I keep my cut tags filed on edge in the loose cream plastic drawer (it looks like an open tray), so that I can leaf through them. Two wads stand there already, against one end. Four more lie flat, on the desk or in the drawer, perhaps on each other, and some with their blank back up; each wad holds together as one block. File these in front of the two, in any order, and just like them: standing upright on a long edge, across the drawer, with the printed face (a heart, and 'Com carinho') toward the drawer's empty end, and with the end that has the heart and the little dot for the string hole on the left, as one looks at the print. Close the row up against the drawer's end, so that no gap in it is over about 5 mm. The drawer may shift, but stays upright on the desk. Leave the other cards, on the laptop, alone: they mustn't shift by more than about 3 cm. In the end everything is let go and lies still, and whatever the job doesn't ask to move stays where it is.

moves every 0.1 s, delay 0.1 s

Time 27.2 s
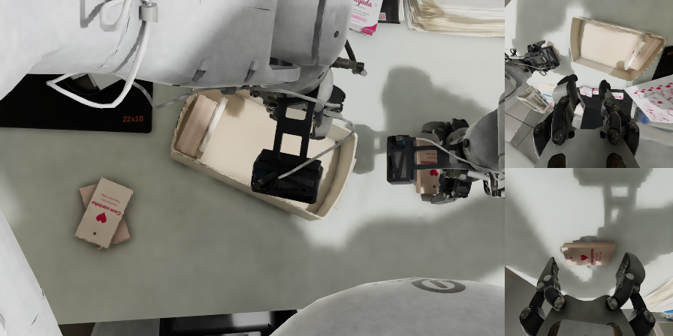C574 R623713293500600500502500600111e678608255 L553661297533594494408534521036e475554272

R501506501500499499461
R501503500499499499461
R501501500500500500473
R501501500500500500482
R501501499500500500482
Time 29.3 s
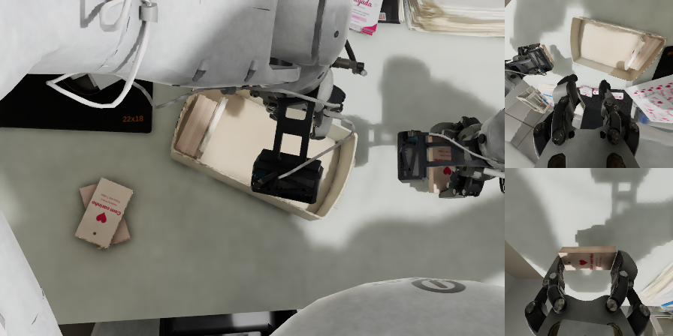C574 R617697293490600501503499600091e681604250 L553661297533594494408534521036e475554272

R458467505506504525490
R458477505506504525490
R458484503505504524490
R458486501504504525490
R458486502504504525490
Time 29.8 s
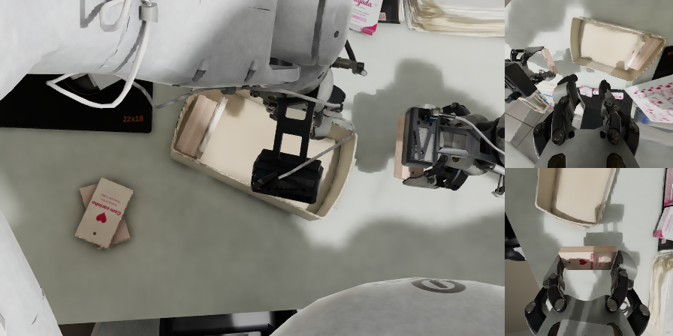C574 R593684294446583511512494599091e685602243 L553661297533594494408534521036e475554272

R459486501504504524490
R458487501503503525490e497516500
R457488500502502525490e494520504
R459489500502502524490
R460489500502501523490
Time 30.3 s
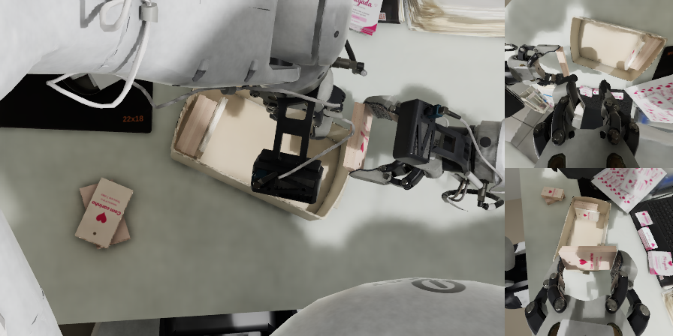C574 R571676295415549519520496598091e684608243 L553661297533594494408534521036e475554272

R472493500501501516490
R482497499500501510490
R492499500500500504490
R498500500
hold
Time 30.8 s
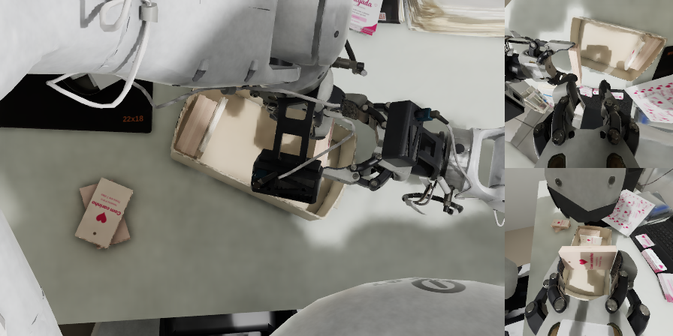C574 R562674294408534520521500598091e680614247 L553661297533594494408534521036e475554272

hold
hold
R493502503 L503508500
R485505505 L505515500501500501500
R482505504 L508524498
R484505503 L509528498500500502500
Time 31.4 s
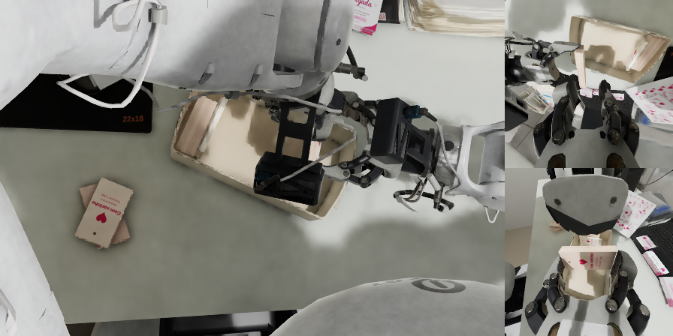C574 R558675296408534520521499598091e678616249 L555666297533594495408533521036e477556274

R491503502 L506523497
R496501501 L504515498
L502509500500500500464
L501507500500500500464
L500504501500500500478
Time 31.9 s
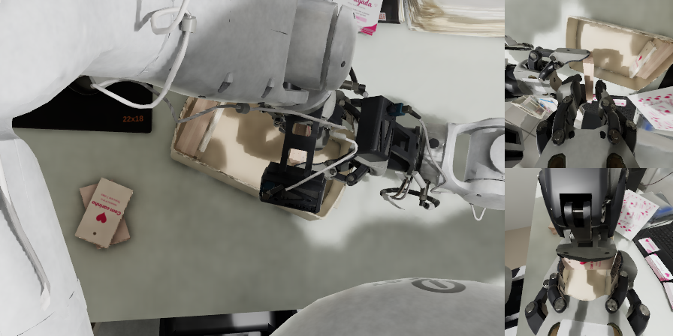C574 R556676296408535520521499598090e676618251 L557673296531595495407532521013e481561277

L501502500500500500488
R500499500500501501516 L501501500500500500488
R500499500500501501516 L501501500500500500488
R501499499500500500512
hold
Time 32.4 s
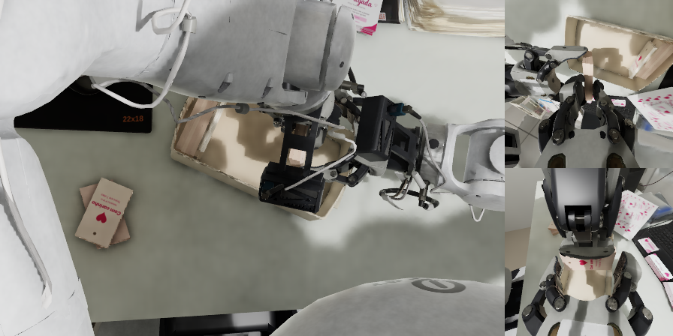C574 R555676296408534520522500598103e676618251 L557673296531595494407532521013e481561277

hold
hold
R506499499 L498494501
R511497497 L495487501
R524491495 L487495502504503508490
R533488492 L481507503507506516490
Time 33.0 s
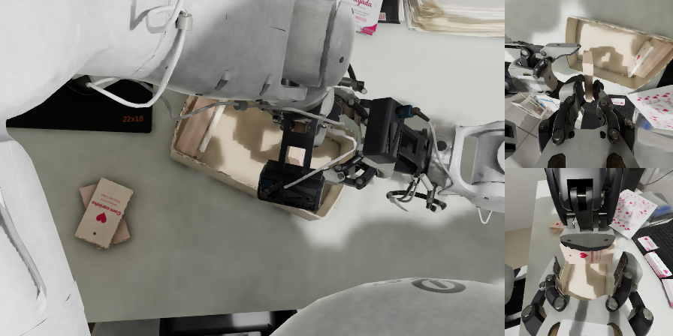C574 R560674295408534520521500598104e679615248 L554671297527596496406527522013e483559276

R530490495 L478515501507509521490
R521493496 L475517503508509523490
R510496498 L476517505508508523490
R503499500 L477517504506508522490
L486517503503505514490
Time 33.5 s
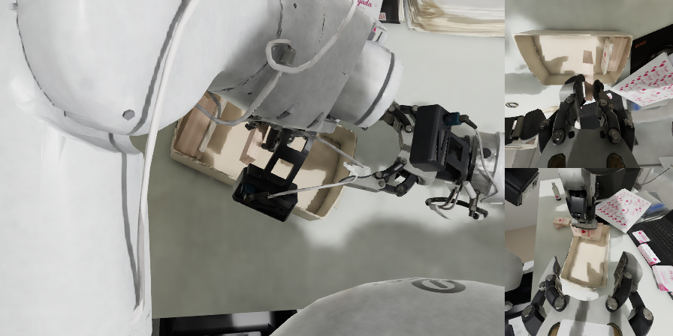C574 R569671293408534520522500598104e684609242 L542680298488599506408486537013e498557277

L494518502502502506490
L496512501
L498504499
hold
hold
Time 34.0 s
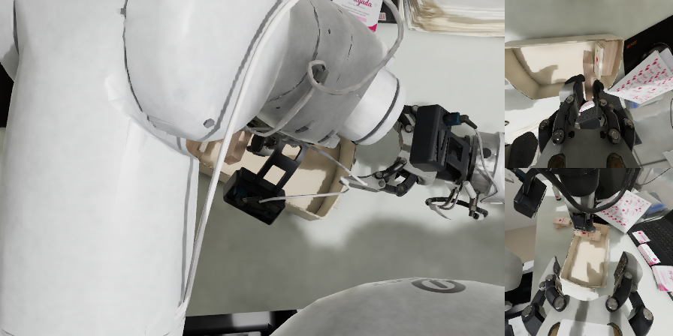C574 R569671293408534520522500598104e684609242 L541684298483598508410481539013e505560278

hold
L496505503
L492510505
L492520504
L493527503
L493530502499500500504
L493529502
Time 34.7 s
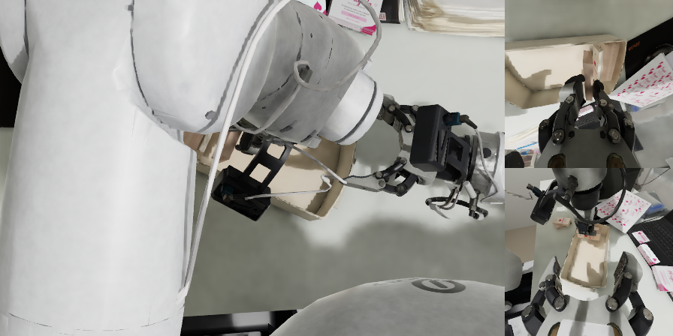C574 R569671293408534520522499598104e684609242 L538694300483598508410481539013e505566280

L494522502
L495517501
L495511502
L494507502
L496504502
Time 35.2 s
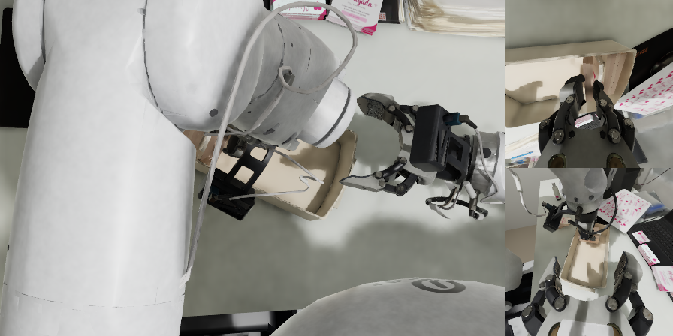C574 R569671293408534520522499598104e684609242 L535702301483598508410481539013e505573282

L498504502
L498503501500500500514
L499503501500500500506
L499502499
hold
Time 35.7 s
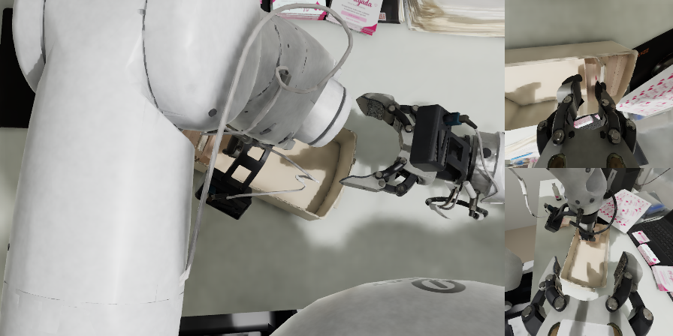C574 R569671293408534520522499598104e684609242 L535703301483598508410481539020e505573282

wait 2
L499497500
L499493500
L498491501
L497491502
L496489503
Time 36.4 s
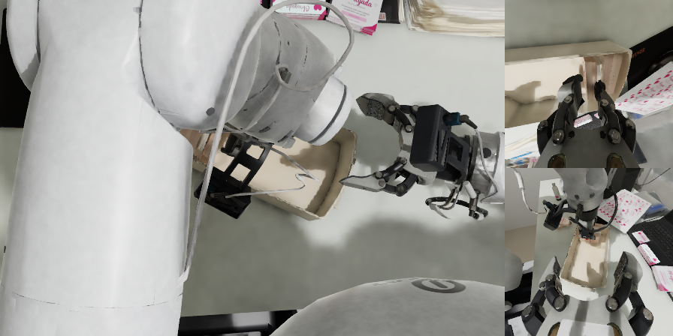C574 R569671293408534520522499598104e684609242 L534701301483598507410481539019e504571281

L495487503
L498475503
L501464502499500499500
R490503497499500497500 L509449507494496492500
R479506495498501493500 L513439511489493485500
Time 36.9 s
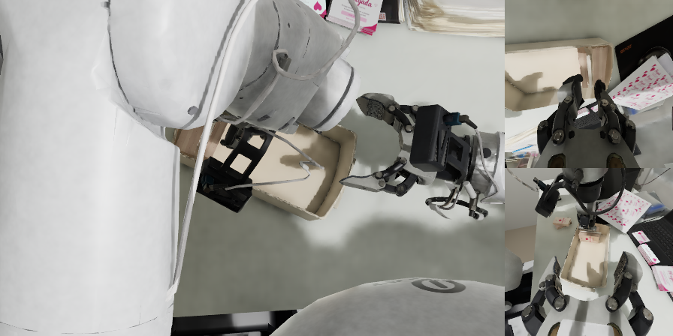C574 R568672293409537521522499598104e682611245 L534686301487599501408487538019e499561278

R458509489495501489500 L514434517488492484505
R444513484494501485500 L515434517487492485505
R436512480493500484505 L515437517488492485509e471491492
R436512480493501483505 L514440517489492486507e475497495
R436512481494501483505e432537545 L511457512491495489510
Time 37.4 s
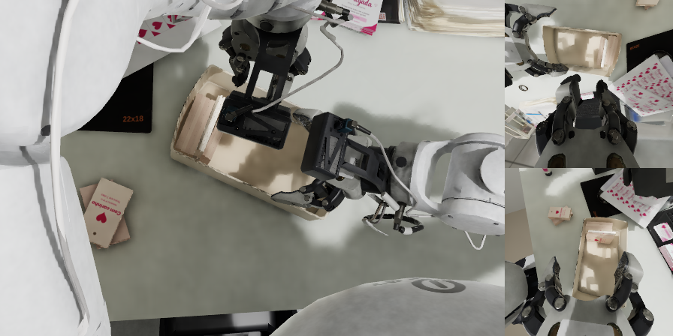C574 R544680286426564520528502596108e664622260 L541655307515596476405521524029e486552274

R435512481493501483500e421534539 L507472510495497493507
R436513482493502483500 L503487504498498497500
R436514482494502483500 L502496502
R437515484494502482500
R437515484494503482500
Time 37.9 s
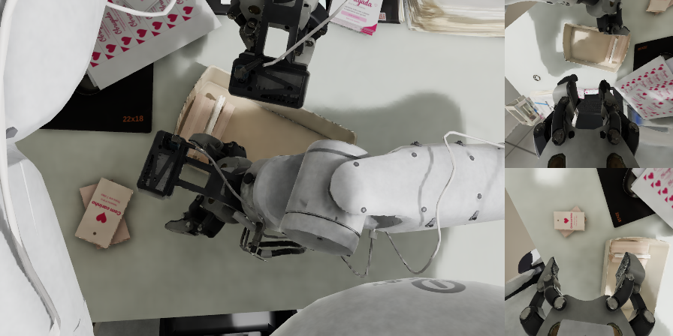C574 R513689276452587514532502595110e623632274 L542648309521594473406527520035e483551273

R443520487495503484500e410497490
R450527488496503485500e418496478
R473528492497502491500
R490523495499501497500
R501515499
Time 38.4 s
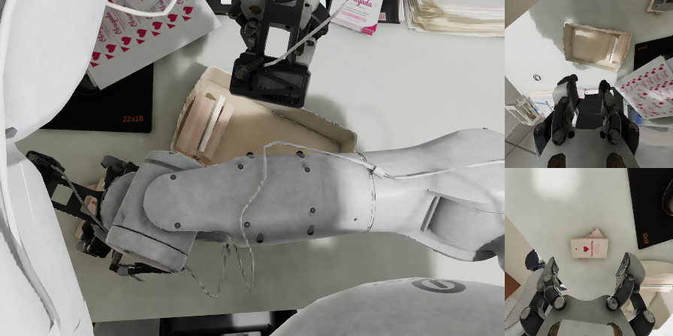C574 R493700272470595511536500593110e590631270 L542648309522594473406527520035e483551273

R501505498
hold
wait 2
R500508499
R499516498
R500522498
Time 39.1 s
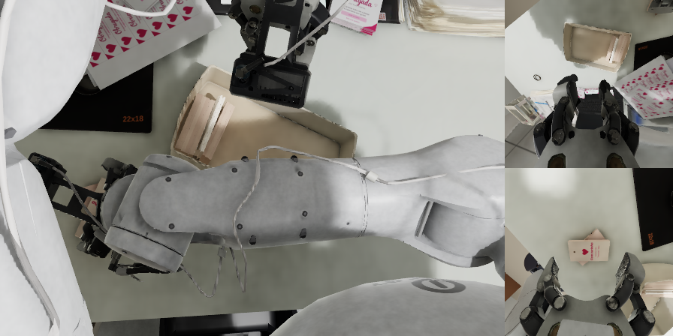C574 R493703271470595511536500593110e589632268 L542648309522594473406527520035e483551273

R500523498
R501517499
R501511499
R500505499499499500461
R500503499499499499461
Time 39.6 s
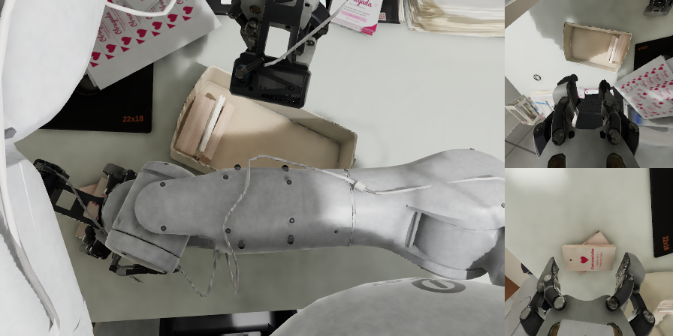C574 R493711271471595511535500594099e588635265 L542648309522594473406527520035e483551273

R500501499500500499473
R500501500500500500479e500504496
R500501500500500500479e501504497
R501501498499501500480
hold
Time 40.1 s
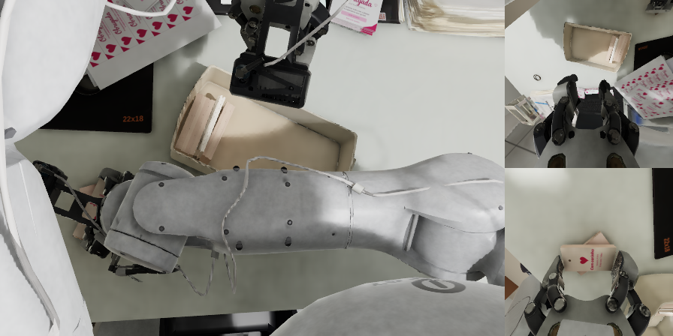C574 R493711271471595511535500594093e588636264 L542648309522594473406527520035e483551273

hold
hold
hold
R501493500
R500485501
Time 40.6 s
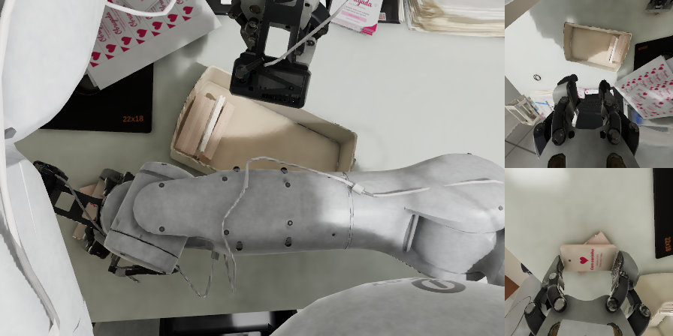C574 R494711270472595510535501594093e590635266 L542648309522594473406527520035e483551273

R501465505501500503490
R505451506502500506490
R519453513504501514490
R531461518506502521490
R541475522506503522490
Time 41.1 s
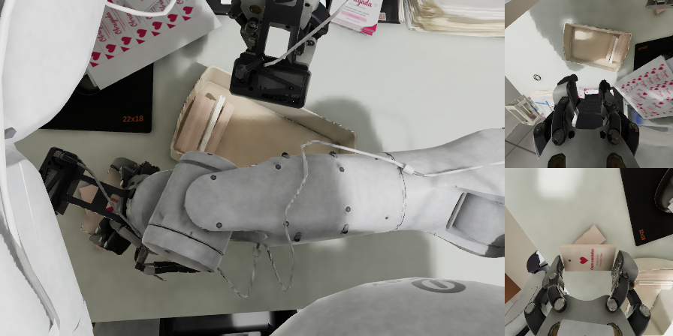C574 R499693274459590513536503593093e603634271 L542648309522594473406527520035e483551273

R539481518506502523490
R540485517505501523490
R542486517505502523490e576510465
R542486518505502522490e569505459
R542488517504502522490
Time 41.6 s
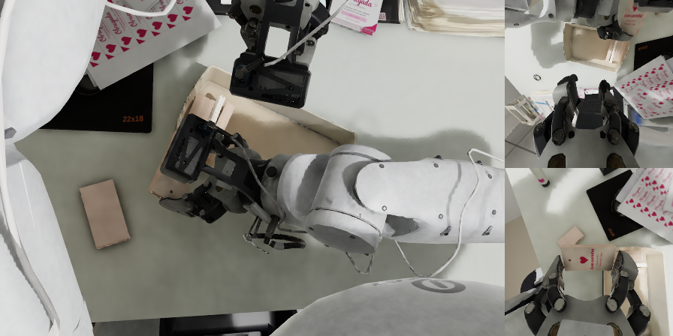C574 R520683285423560523535510593093e645639262 L542648309522594473406527520035e483552273

R542487519504502523490 L500503499
R544488519504502522490 L501507498
R544489520504502521490 L503515495
R544490521503502521490 L504521493
R541491521503502521490 L504523491
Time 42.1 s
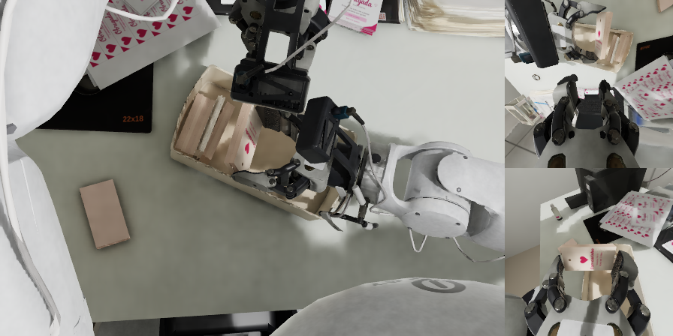C574 R541674294406520526530519594092e667635248 L544652308522594474406528520035e483553274

R539491520504501520490 L504522492
R528495514503501513490 L503517493
R519499511502501508490e500504493 L502512495
R507497505501500504490e499504495 L500506497
R502499504 L500503498
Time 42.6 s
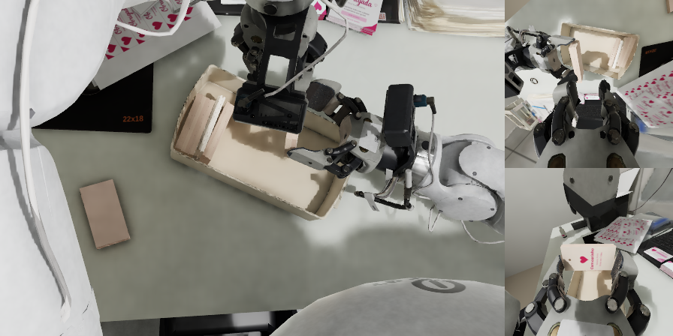C574 R553672300404498527526522594092e670633243 L545659306522594473406528520035e484556275

R499497501 L500502499
R499497501
R499498501
R499498501
R499498501
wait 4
R492502502
R484504504
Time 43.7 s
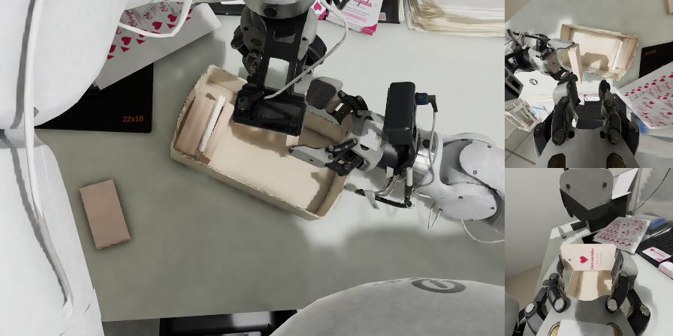C574 R552672301404497528526522594092e669634243 L545659306522594473406528520035e485557276

R482505504 L502513496500500502500
R485506503 L504526492500499504500
R492504502 L505528490499500503500
R497503501 L504523491
R500502500 L502514495500500500465
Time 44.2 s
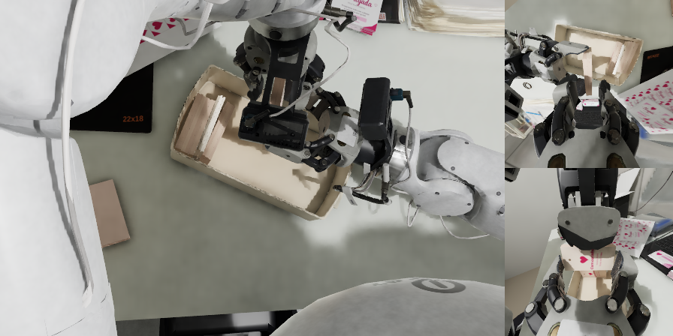C574 R546673302404497528526522594092e665638245 L547669303519595473405524520035e487560278

L500507497500500500465
L500502498500500501478
L500501499500500500488
R501500500500500500514 L500500499500500500488
R502500500500500500515 L500500499500500500488
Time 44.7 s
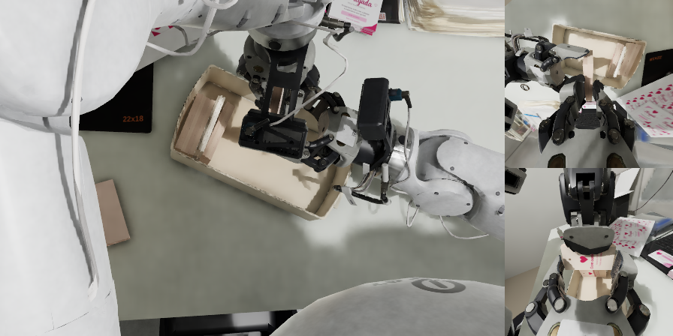C574 R546673302404497528526522594093e665638245 L547671303518595474405524519013e488562278

R501500500500500500512
hold
hold
hold
R506501498 L499493502
R512501496 L497486504
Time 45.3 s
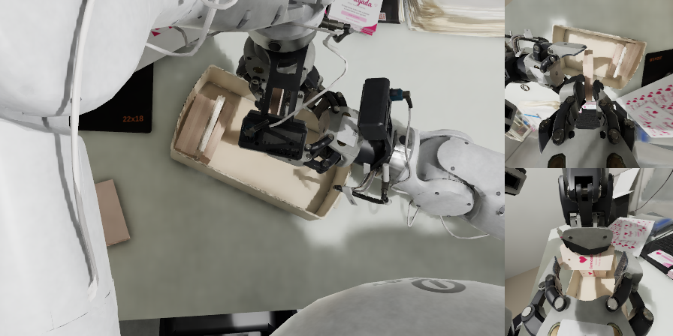C574 R547673302404497527526522594105e667636244 L547670302518595473405524519013e489561278

R528502492 L496497501507502506490
R541503489 L496511495513505511490
R550504492 L496519486514508514490
R551503495 L495521487515508516490
R538503498 L495521487514507516490
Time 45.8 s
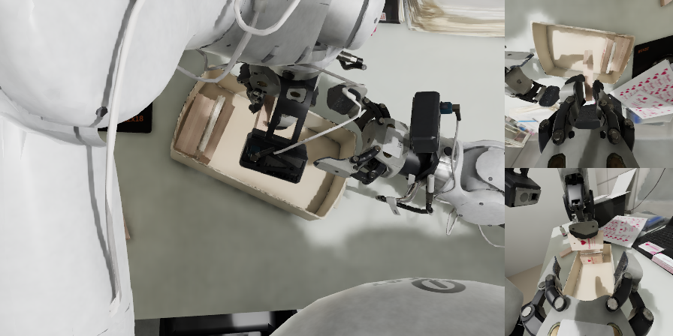C574 R566673299404496527526522594105e675630240 L544675301498600493404500528013e495558277

R525504500 L496521487513507516490
R511502499 L499520491508505510490
R505502500 L501520493503503504490
L499512498
L500505499e506500499
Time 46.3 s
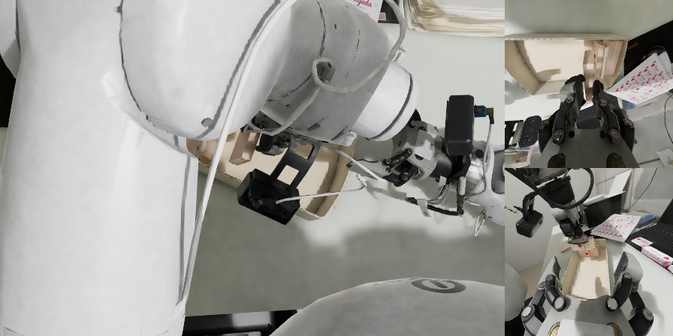C574 R573673299404497527526522594105e678626238 L543684297482598507408481533013e505561278

Le505497498
L500499502
L500499502
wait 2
L497505503
L494510504
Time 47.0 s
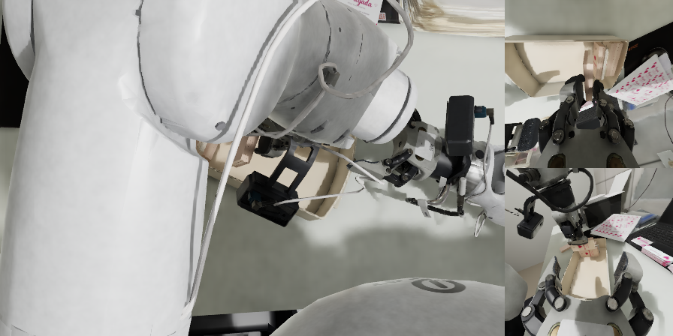C574 R573674299404497528526522594105e678626238 L543685298482598507408481533013e506562278

L493520502
L494528501
L494531500499500500504
L493529500
L493523501
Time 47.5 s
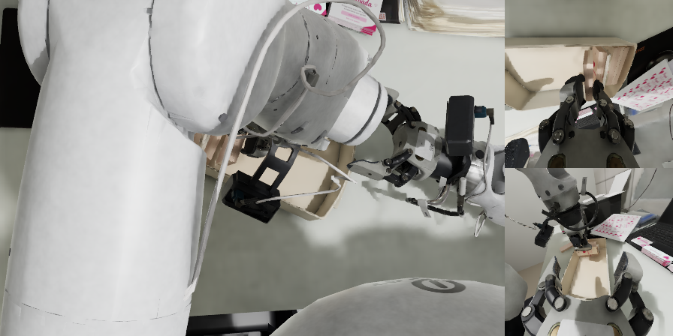C574 R573674299404497528526522594105e678626238 L540697299482598507408481533013e507569281

L494518500
L495511500
L495507500
L497505501
L497505501
